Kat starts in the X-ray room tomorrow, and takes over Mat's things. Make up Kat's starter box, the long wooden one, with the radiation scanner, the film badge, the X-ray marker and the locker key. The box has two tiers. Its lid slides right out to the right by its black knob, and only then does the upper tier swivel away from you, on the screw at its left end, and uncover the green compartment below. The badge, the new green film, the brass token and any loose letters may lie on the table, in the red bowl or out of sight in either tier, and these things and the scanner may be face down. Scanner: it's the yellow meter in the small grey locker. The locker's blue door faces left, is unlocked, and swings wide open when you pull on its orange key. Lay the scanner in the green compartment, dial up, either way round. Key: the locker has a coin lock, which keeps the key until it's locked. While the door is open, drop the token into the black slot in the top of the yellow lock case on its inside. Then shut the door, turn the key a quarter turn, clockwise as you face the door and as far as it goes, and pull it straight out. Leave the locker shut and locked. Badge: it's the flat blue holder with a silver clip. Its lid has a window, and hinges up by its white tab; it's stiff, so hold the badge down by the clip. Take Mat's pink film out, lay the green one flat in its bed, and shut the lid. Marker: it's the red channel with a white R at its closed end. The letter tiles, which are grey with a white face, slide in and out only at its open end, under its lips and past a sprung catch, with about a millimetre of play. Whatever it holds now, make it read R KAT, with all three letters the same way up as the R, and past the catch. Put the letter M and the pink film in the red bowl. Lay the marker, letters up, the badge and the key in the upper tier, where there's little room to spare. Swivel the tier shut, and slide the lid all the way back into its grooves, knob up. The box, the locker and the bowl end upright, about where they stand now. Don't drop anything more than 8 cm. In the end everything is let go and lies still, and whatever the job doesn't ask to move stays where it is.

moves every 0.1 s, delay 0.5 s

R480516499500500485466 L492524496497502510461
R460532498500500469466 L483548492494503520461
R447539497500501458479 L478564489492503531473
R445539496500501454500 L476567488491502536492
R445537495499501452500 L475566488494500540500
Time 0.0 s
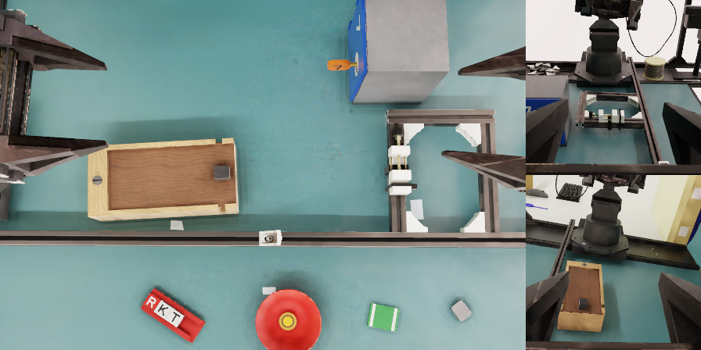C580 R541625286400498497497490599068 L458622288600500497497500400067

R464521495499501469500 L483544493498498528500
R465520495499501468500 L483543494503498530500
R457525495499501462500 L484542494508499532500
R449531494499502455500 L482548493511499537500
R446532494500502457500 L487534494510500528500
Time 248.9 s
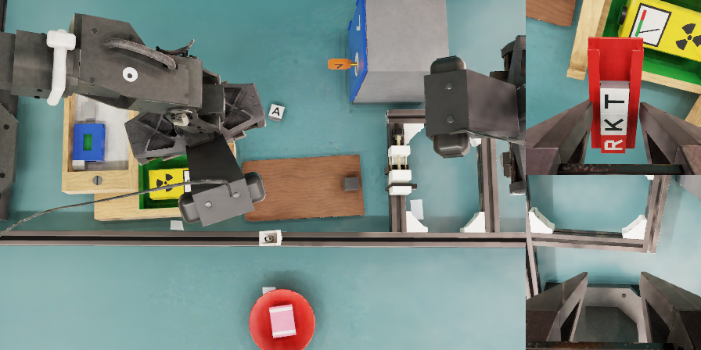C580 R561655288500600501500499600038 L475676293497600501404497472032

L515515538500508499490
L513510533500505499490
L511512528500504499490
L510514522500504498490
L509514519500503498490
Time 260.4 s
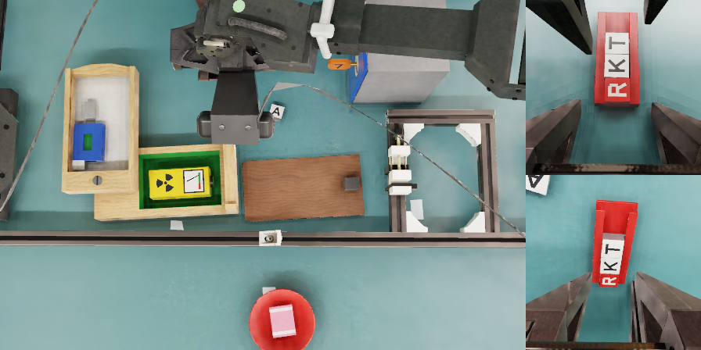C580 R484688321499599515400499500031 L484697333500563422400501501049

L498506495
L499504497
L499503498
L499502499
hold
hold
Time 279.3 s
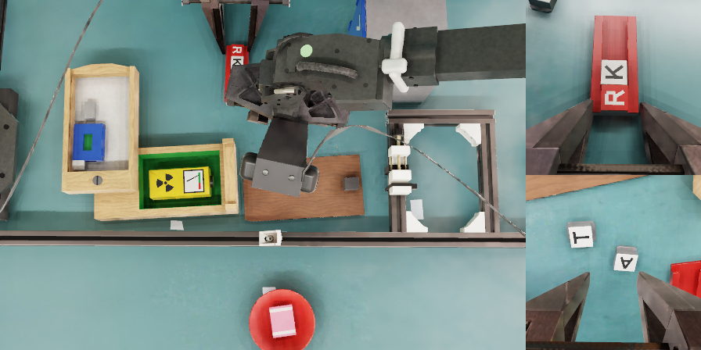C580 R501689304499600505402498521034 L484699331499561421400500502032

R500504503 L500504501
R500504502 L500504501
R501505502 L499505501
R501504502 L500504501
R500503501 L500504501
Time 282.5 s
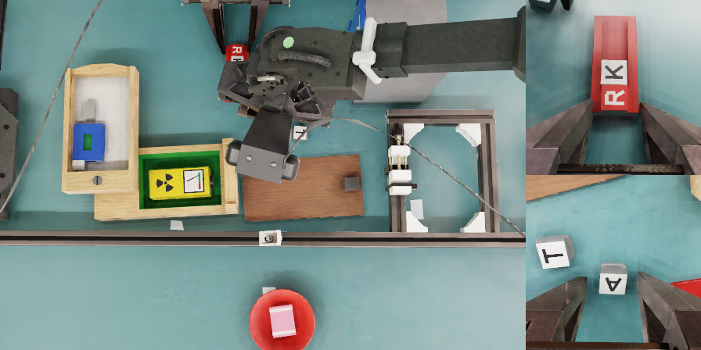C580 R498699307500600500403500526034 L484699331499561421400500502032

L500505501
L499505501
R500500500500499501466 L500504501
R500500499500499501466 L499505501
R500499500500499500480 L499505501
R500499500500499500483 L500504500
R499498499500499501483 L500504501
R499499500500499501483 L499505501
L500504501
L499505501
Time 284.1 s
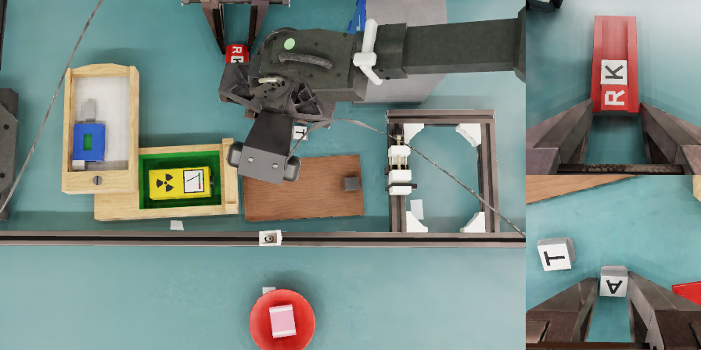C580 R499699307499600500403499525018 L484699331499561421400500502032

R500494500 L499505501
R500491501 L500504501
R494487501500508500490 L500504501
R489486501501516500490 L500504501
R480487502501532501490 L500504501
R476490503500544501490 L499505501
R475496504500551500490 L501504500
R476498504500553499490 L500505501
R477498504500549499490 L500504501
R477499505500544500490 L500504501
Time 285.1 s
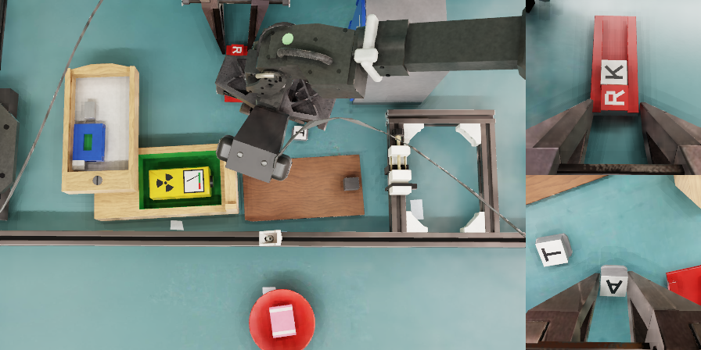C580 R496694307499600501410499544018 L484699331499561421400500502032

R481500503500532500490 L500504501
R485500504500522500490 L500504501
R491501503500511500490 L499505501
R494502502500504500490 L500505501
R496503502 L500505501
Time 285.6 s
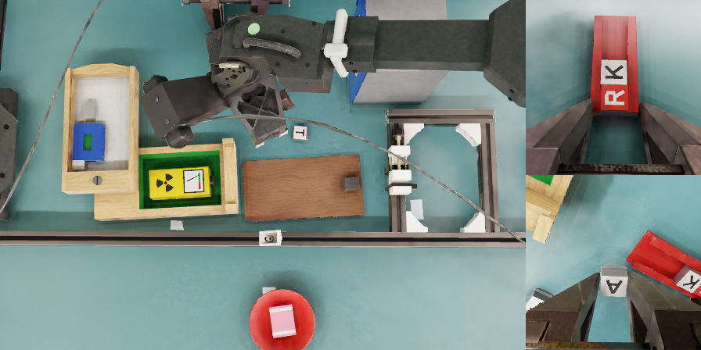C580 R487691309500600501468499595018 L484699331499561421400500502032

R497503502 L500505501
R497502502 L500504501
R497502503 L499505501
R498502502 L500504501
R499501502 L500504501
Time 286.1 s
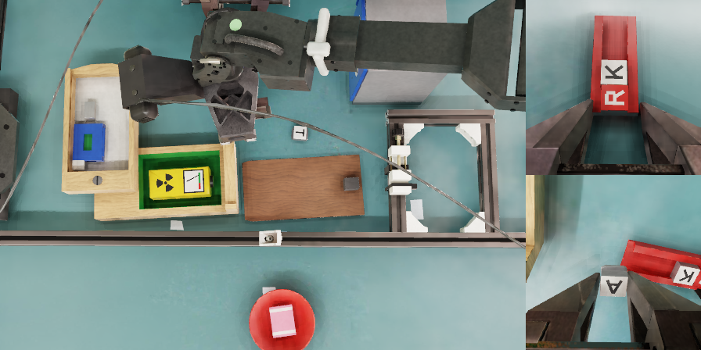C580 R484691309500600500485500599018 L484699331499561421400500502032

R499500502 L500505501
L500504501
L499505501
L500504500
L499505501
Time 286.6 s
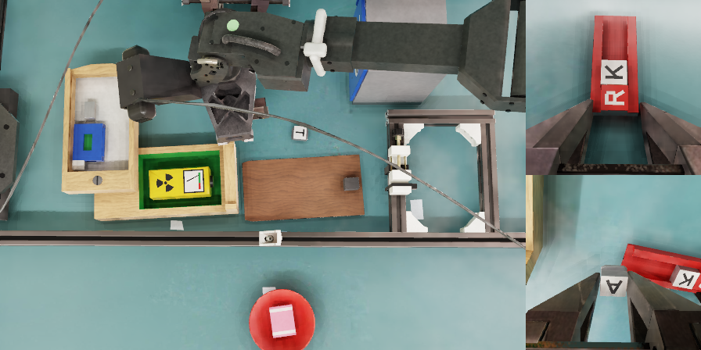C580 R483691309500600500486500599018 L484699331499561421400500502032

R500506499 L500505500
R500510498 L500504501
R501513498 L500504501
R502513497 L500504501
R503513498 L500504501
R504512498 L500504501
R504512498 L500504501
R504511500 L500504501
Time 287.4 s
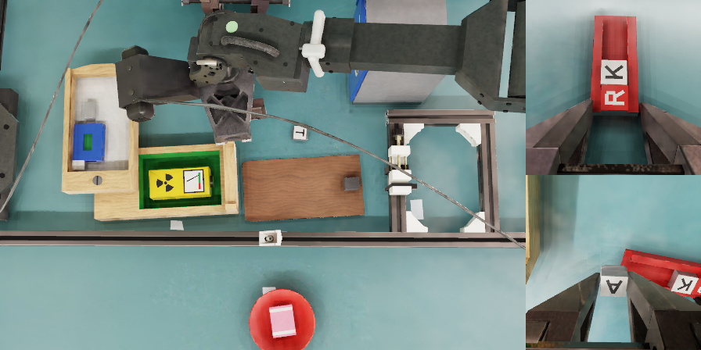C580 R482693309499600501486499599018 L484699331499561421400500502032

R504508500 L500504501
R504506502 L500504501
R504504501 L500504501
R504504500 L500504501
R504504500 L500504501
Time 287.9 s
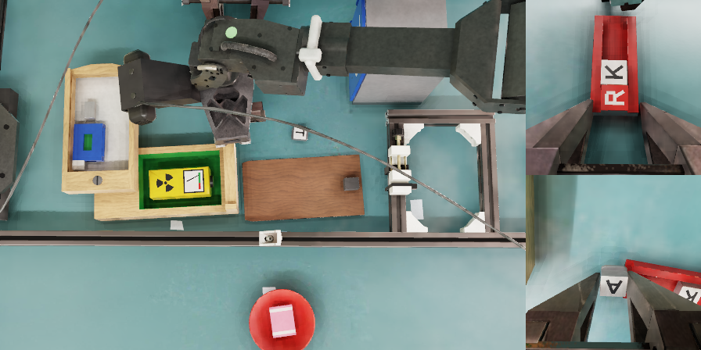C580 R482696309498600501486499599018 L484699331499561421400500502032

R504504501 L500504501
R503504501 L500504501
R502503500 L500504501
L499505501
L499505501
L500504501
L500504501
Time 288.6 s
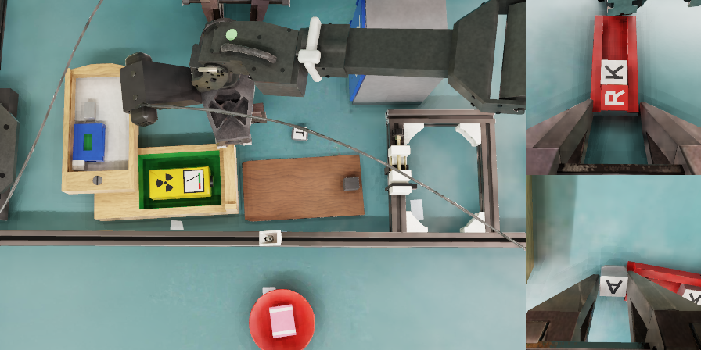C580 R482697309499600501486499599018 L484699331499561421400500502032

L500504501
R501500502 L500504501
R501503503 L500504500
R500503504 L500504501
R501504505 L500504501
R501502503 L500504501
R500502502 L499505501
R500500500 L499505501
L500504501
L500504501
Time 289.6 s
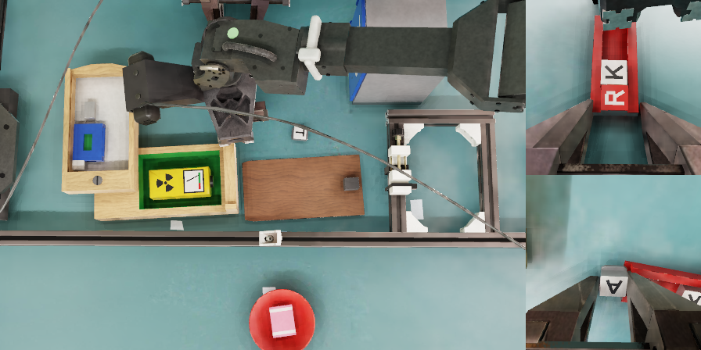C580 R483698310500600501486499599018 L484699331499561421400500502032

L500504501
L499505501
L499505501
L499505501
R500501501 L499505501
R500501499 L501504500
L500504501
R499501499 L500504501
L499505501
R500503499 L500504501
R500503499 L500504501
L500504501
R500502499 L500504501
L500504501
R500503499 L500504501
L499504501
R500502499 L500504501
R502502500 L499505501
R504502501500500499490 L499505501
R506502502500500498490 L499505501
R508502503500500497490 L500504501
R508502504500501496490 L500504501
R508501505500503497490 L500505500
R506502506500506498490 L500504501
R504502507500508499490 L500504501
R503502509500510499490 L500504501
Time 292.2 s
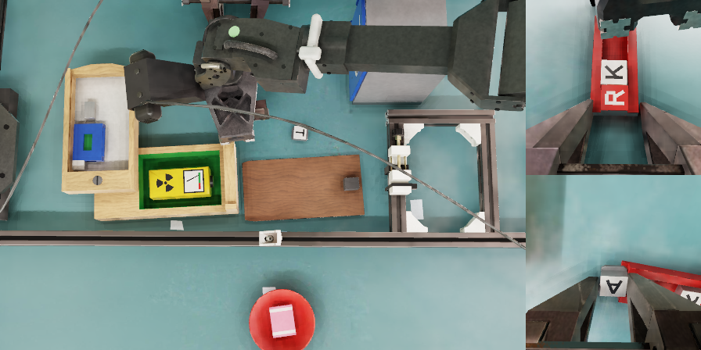C580 R483699311500600501486499599018 L484699331499561421400500502032

R503501512501512500490 L500504501
R501500514501510501490 L500504501
R501501516501506501490 L500505501
R501500517501504501490 L500504501
R500500518501503501490 L500504501
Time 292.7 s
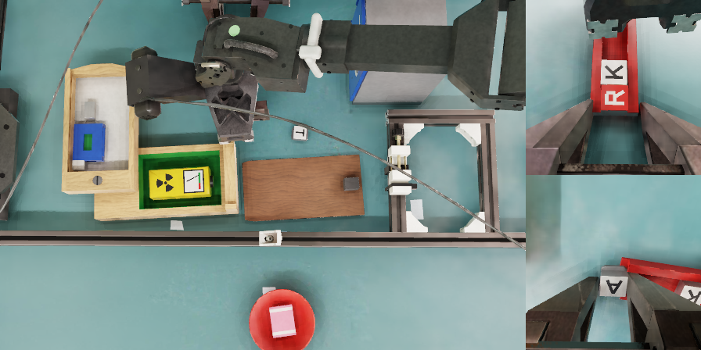C580 R484699311501600500492500600018 L484699331499561421400500502032

R499500521501503501490 L500504500
R499499520 L500504501
R500500520501503500490 L500504501
R499499520502503501490 L500504501
R500500519502502501490 L500504500
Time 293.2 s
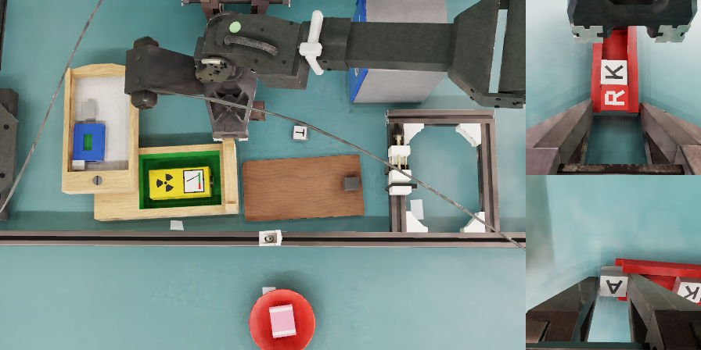C580 R483699312500600500499500600018 L484699331499561421400500502032

R500500519502502501490 L500505501
R500500519502503501490 L500504501
R499499519502502501490 L500504500
R500500520502503501490 L500504501
R500499519502502501490 L500504501
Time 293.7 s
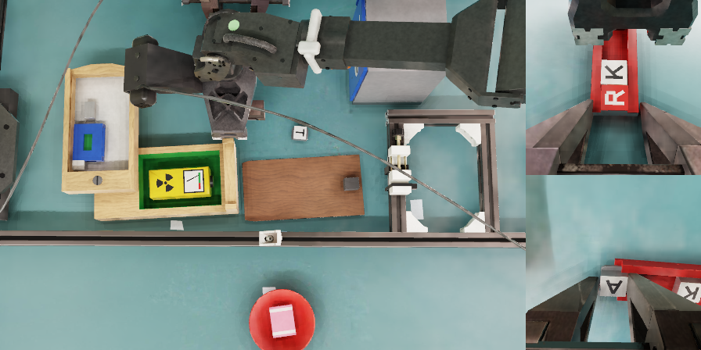C580 R483699312500600499499501600018 L484699331499561421400500502032

R500500519502502501490 L500504501
R500500520502503501490 L500504501
R501500520502502501490 L500504501
R500499521502502501490 L500504501
R501500522502503501490 L500504501
R501500521502503501490 L500504500
R501500521502503501490 L500504501
R501500521502503501490 L500504501
R500500521502502501490 L500505501
R501500520502502501490 L500504501
R501500519502502501490 L500504501
R500500516 L500505501
R501500513 L500504500
R500500510 L500504501
R501500511 L500504500
R500500510 L500505500
R500500510 L500505501
R501500511 L500505500
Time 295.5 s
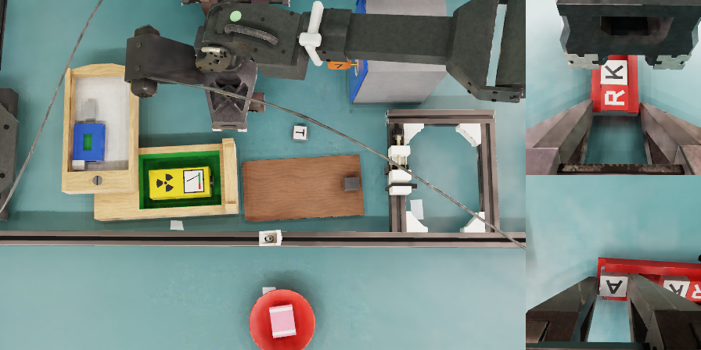C580 R483699315499600500501500600018 L484699331499561421400500502032

R500499511 L500504500
R500499510 L500505500
R500500501 L500505500
R500500496 L501504501
R500501493 L500505501
R500500494501500500514 L500504500
R500501495500500500507 L500504501
R500501496500500500505 L500505501
R499498496 L500504500
R500499495 L500505500
R500499495 L500504501
R500494495501500499500 L500504501
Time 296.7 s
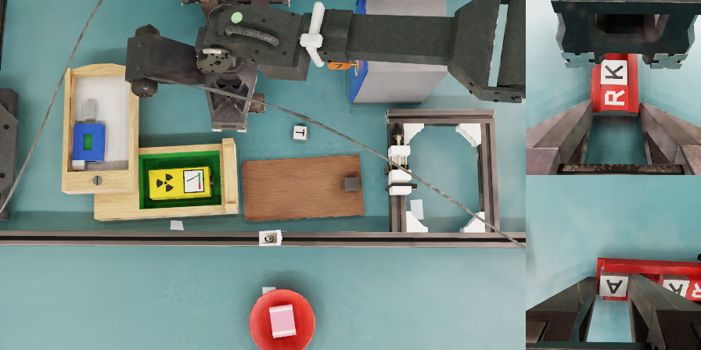C580 R483699315499600501502499600026 L484699331499561421400500502032

R500489496502499500500 L500504500
R500487496510499500500 L500505501
R498486497516499500500 L500504501
R498486498517499500524 L500504501
R498486501515499501524 L500505501
R498489505510499502514 L500504501
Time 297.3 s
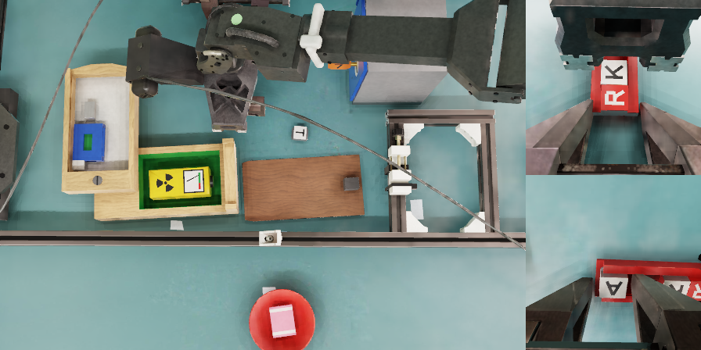C580 R484699315500600502502498600026 L484699331499561421400500502032

R498493505505499502500 L500504501
R498496505 L500504500
R499495505 L500504500
R499496503 L500505501
R499495504 L500504501
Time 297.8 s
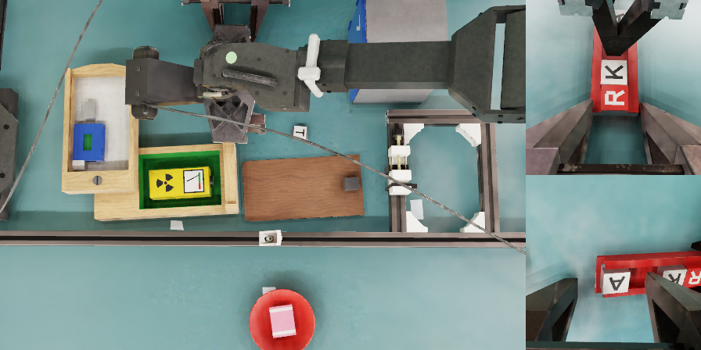C580 R484698315501598521502479598048 L484699331499561421400500502032

R499495502 L500505500
R499495503 L500504500
R499496503 L499505501
R499496503 L500504501
R499496502 L500504500
R499496503 L500504500
R499496502 L500504501
R499496503 L500504500
R499496503 L499505501
R499496502 L500504501
R499496508 L500504501
R500496513 L499505501
R500496515 L500504501
R500496516 L500504500
R501496518502501502500 L500504501
R501496520 L499504501
R502496522 L500505500
R503496524 L500504500
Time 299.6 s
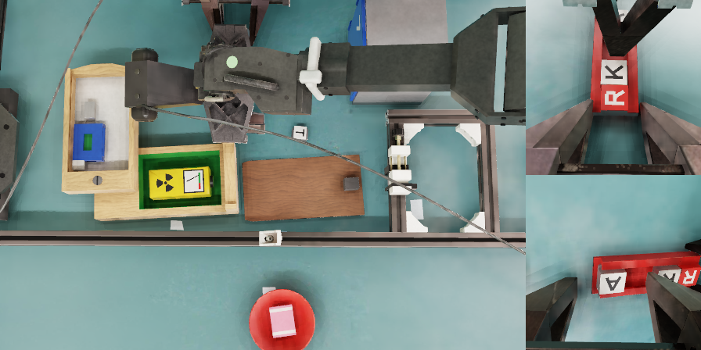C580 R483698315500598522501478598048 L484699331499561421400500502032

R503497523 L500505501
R502496516 L500504501
R501496514 L500504501
R501496513 L499505501
R501496510 L500504501
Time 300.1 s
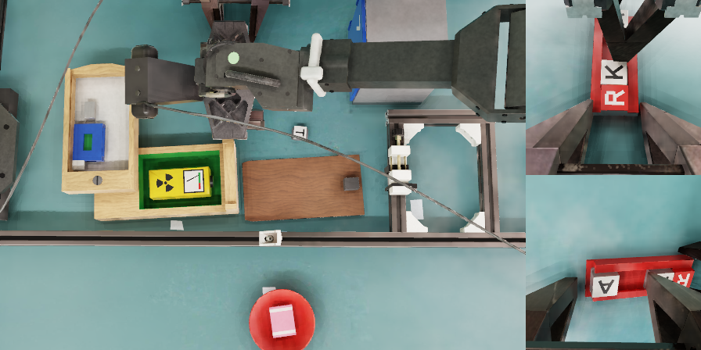C580 R483698318499597523501477597049 L484699331499561421400500502032

R500497505 L500504501
R499497502 L500505501
R499497502 L500504500
R499497500 L499504501
R499498501 L500504500
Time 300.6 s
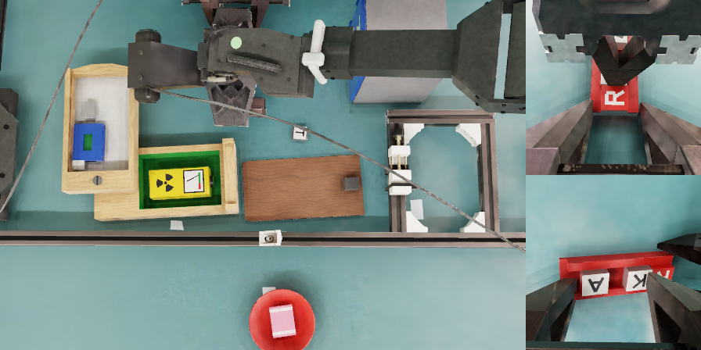C580 R484698322499597523502477597049 L484699331499561421400500502032

R499497501 L500504500
L500504501
R499498501 L500504500
R499498500 L500504501
R499497501 L500504501
R499498500 L500504501
L500504500
L500504500
R499498500 L500504500
L500504500
L499504500
R499498500 L500504501
R499498500 L499505501
R499499499 L500504500
L500504501
L499505500
R499499495 L500504500
R499500493 L500504501
R499498490 L500504501
R499495490 L499504501
R499490489 L499505501
R499485491 L500504501
R509484484497501500500 L500504501
R519484477494501499500 L500504500
R529490470491502496500 L500504501
